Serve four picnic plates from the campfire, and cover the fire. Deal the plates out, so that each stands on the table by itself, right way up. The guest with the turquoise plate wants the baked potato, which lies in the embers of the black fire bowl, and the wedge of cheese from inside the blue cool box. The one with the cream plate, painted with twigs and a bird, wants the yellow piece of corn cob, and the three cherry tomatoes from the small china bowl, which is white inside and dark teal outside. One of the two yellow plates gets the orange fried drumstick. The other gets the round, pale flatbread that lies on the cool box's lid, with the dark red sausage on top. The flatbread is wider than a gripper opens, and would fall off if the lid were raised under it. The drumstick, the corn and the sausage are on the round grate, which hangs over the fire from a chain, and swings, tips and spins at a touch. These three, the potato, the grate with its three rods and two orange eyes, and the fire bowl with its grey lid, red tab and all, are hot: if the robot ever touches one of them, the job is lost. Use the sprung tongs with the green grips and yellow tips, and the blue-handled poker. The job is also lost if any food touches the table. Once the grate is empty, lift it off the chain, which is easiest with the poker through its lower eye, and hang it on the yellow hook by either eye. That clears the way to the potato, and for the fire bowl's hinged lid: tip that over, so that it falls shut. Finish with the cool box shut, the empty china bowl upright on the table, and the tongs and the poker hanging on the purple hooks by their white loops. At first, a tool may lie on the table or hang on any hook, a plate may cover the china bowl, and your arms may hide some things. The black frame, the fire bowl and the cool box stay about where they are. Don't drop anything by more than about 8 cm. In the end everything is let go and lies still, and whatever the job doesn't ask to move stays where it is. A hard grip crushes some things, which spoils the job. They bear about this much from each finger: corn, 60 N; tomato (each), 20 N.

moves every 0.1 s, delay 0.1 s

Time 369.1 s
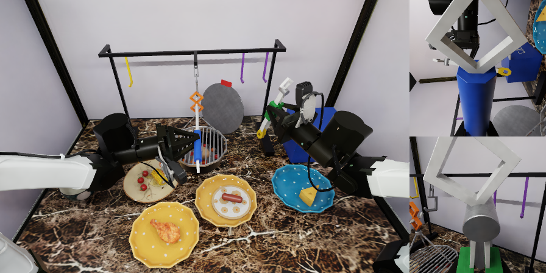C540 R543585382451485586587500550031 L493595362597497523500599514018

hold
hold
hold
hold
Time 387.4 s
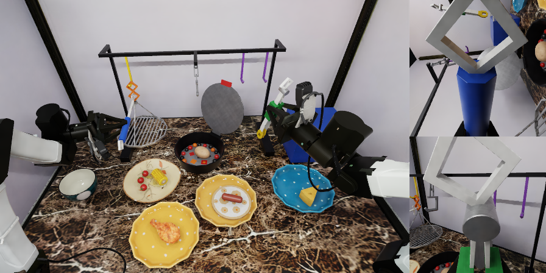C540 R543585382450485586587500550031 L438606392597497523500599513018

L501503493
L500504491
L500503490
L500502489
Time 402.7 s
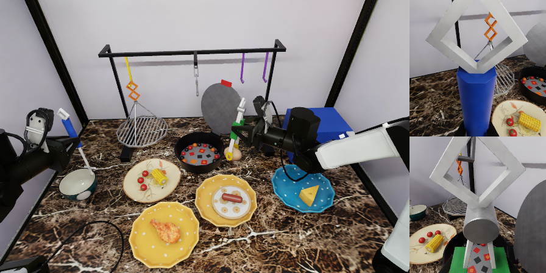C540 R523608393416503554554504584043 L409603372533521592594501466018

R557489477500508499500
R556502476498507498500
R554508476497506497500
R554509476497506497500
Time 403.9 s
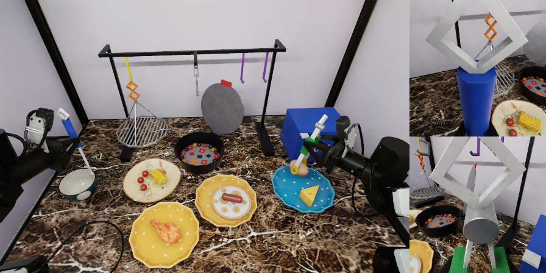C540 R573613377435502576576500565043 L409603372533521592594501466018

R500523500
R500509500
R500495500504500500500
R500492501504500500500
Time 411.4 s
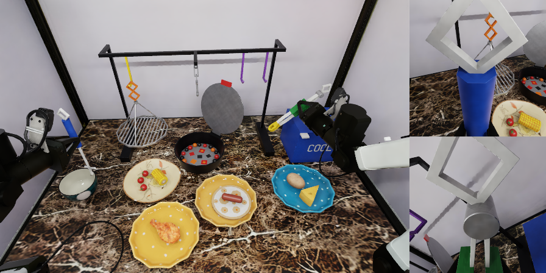C540 R576604413476499597564575517031 L409603372533521592594501466018

R506507536488517529500
R495510526492513521500
R483513518495509514500
R475516513496505507500
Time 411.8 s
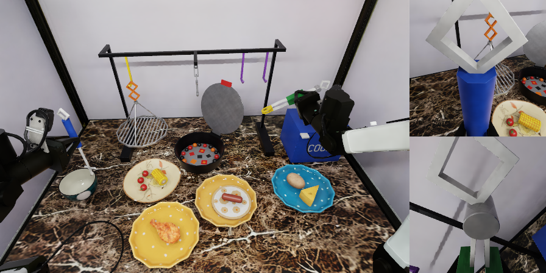C540 R576602424490502599545589503031 L409603372533521592594501466018

R472515512496503503500
R475509514498503501500
R476505514499503501500
R477504512
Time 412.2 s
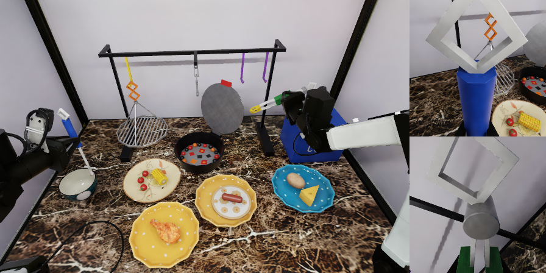C540 R567604428491505599543590500031 L409603372533521592594501466018

R477505510
R479504502
R481503496
R483503490
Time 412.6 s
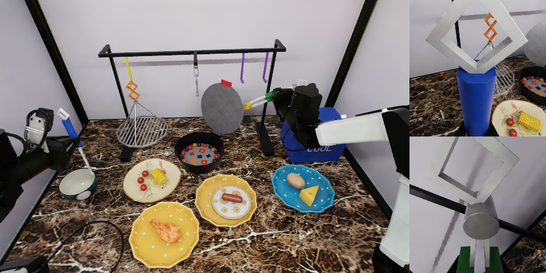C540 R560603430491504600543590500031 L409603372533521592594501466018

R484501488
R486498485500502502500
R487494482501502502500
R486493479502502502500
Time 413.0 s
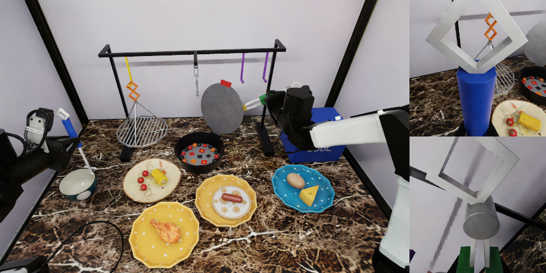C540 R555604428492506600544590498031 L409603372533521592594501466018

R483493475502501503500
R481496473501499502500
R480500472500497502500
R486501479500497502500
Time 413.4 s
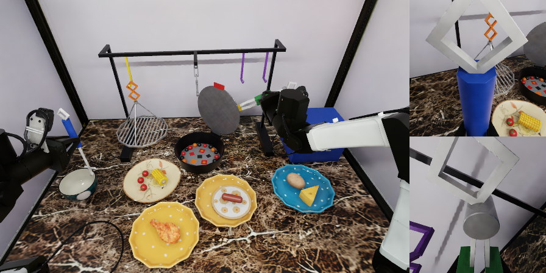C540 R549602423492505600543590499031 L409603372533521592594501466018

R492503485500497502500
R503504490
R512504492500498501500
R519503493
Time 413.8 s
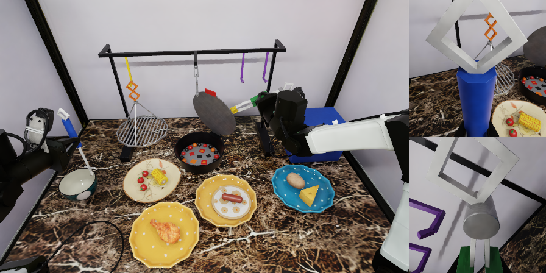C540 R546602420490505599543590500031 L409603372533521592594501466018

R525500494
R529499496501501501500
R527500495501502501500
R516502494
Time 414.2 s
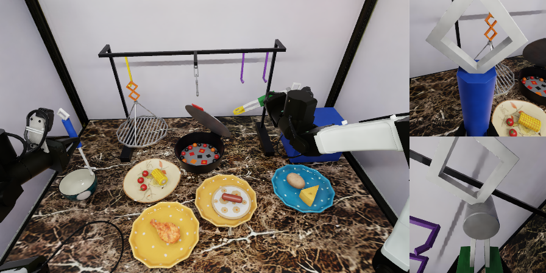C540 R553601420491505599543590500031 L409603372533521592594501466018

R508504493
R504504493
R503504493
R503504493
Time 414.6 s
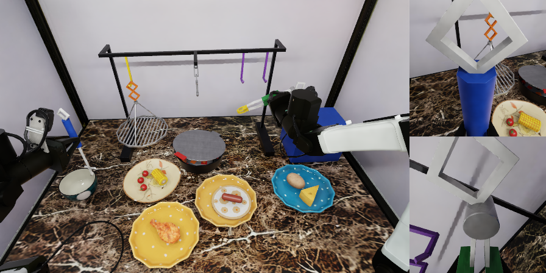C540 R555601420491505600543590499031 L409603372533521592594501466018

R503502495
R502497497
R502495499
R501496500
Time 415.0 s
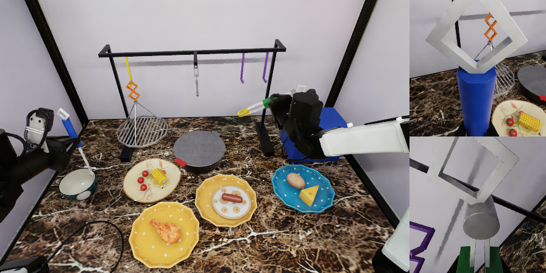C540 R556602419491505599543590499031 L409603372533521592594501466018

hold
hold
R500503500
R500503500
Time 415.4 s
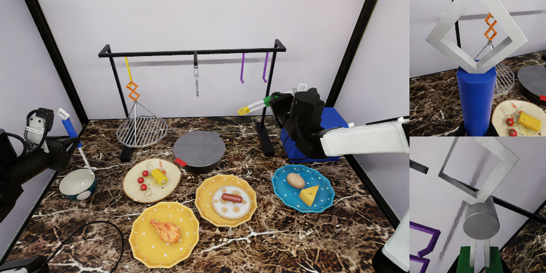C540 R556601419491503600542591501031 L409603372533521592594501466018

R500503500
R500503501
R500502501
R500502500
R500502500
R500502500
hold
R500502501
R500502500
R500502500
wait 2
R501503495499501492500 L513499498500506500500
R502505489498502483500 L527498496500513500500
R500505480498502474500 L547495493501521500500
R499501473499502468500 L564492491502527500500
R494496471500501465500 L574489491503529500500
R492496472500501464500 L576484492504529500500
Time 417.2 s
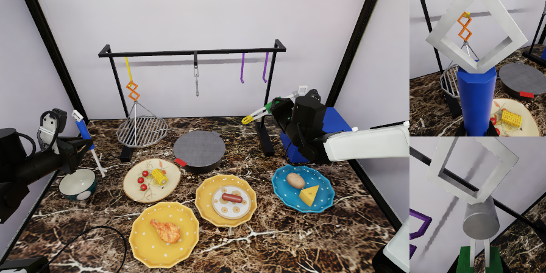C540 R557603414492507599558581499031 L421603370549522585587500450018

R493499478499501463500 L576480492506528500500
R494503482498502462500 L576476492507528499500
R494505487498501462500 L577476490508528498500
R493505491498501462500 L577474488508528498500
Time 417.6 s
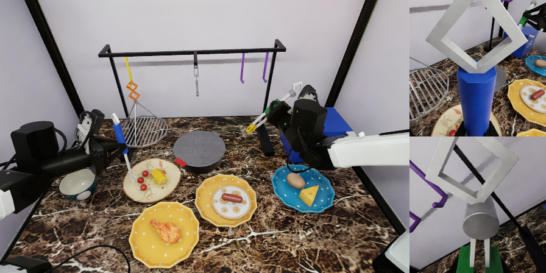C540 R554602407492507599580560502031 L445605367572525565568498426018

R493504497498500462500 L578475487508529497500
R493503501498500462500 L578476485508530497500
R491500508499500463500 L578479484506531497500
R489497514500500465500 L577482482505532497500
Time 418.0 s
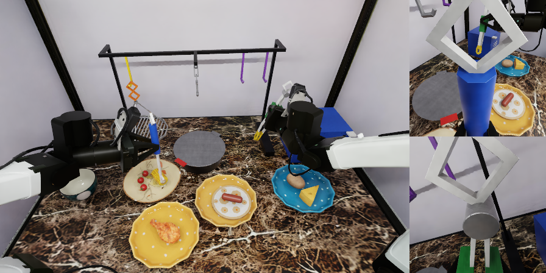C540 R553603406494510599595532503031 L468603364587525543544498410018

R486494521501499470500 L575482481504533497500
R485495524501498474500 L573483481504534497500
R488497527501499483500 L561482487504528497500
R491497530501499490500 L549484491504522497500
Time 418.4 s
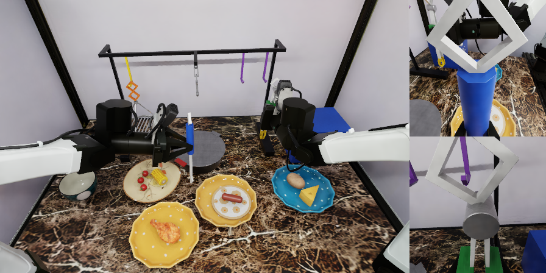C540 R550603410495511599600507505031 L491601362596524516516498401018

R493499528501500495500 L528489491502514498500
R496499526 L514492491501509498500
R497500521 L506495491501506499500
R496500518501501499500 L505495492501505499500
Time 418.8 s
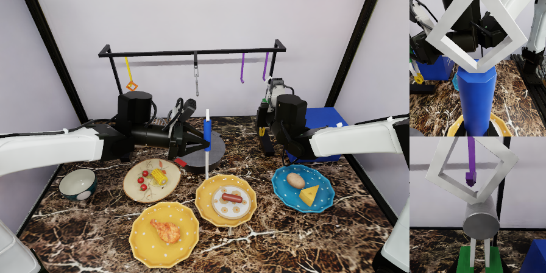C540 R549606417496512599600501504031 L500599362597522505505500400018

R496497514 L505495492501504499500
R495492511 L505495492500504499500
R496489508503500500500 L504495494500504499500
R496488508503500500500 L503495496501503499500
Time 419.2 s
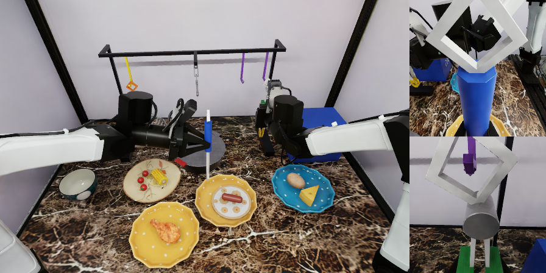C540 R549608419496514599600501504031 L500598360598522503503500400018

R496489507503500500500 L501497499
R496489507503500500500
R497491506 L500503500
R498495504 L500503501
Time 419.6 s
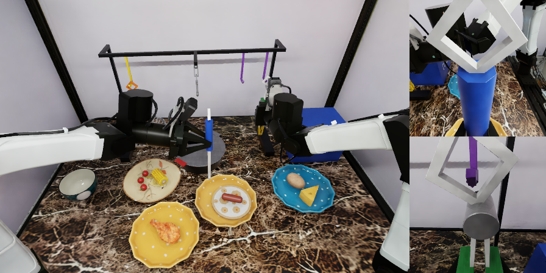C540 R548606420496512599600501504031 L501597360598521501501501400018

R499499502 L500502501
hold
hold
hold
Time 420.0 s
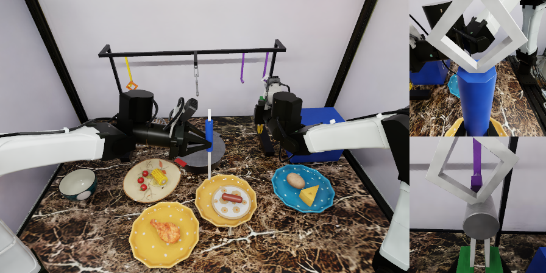C540 R548606421496512599600500504031 L501597360598521501501501400018

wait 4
R501500501
R502502501
R502503502
R503504502
R502503502
R501503501
R499504502
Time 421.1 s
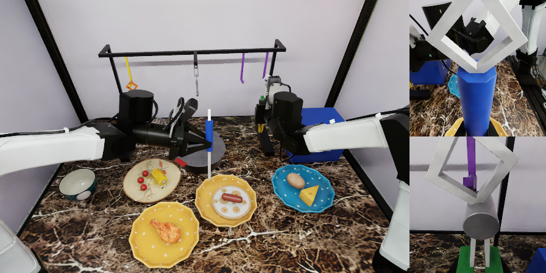C540 R549606422497511599600500503031 L501597360598521501501501400018

R498506503
R499508505
R499508506
R499508507
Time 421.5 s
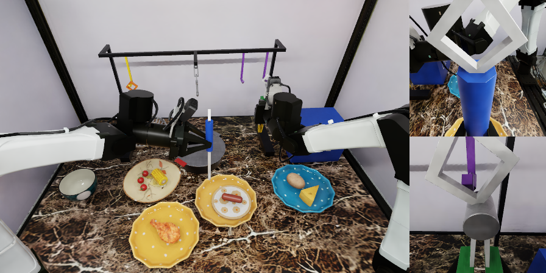C540 R549606423497510599600501503031 L501597360598521501501501400018

R500510508
R500500500500500500500
R500500500
R499497498
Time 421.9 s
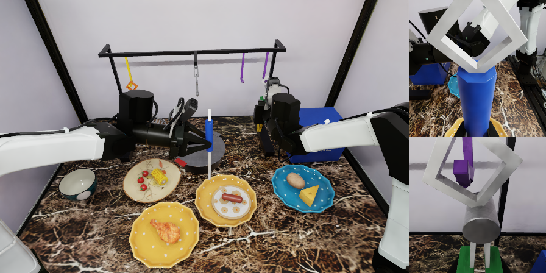C540 R549608425497510599600501503031 L501597360598521501501501400018

R500497499
R499498498
R498497498
R496499498
R494501498
R495501498
R497501499
R497502500
R497504502
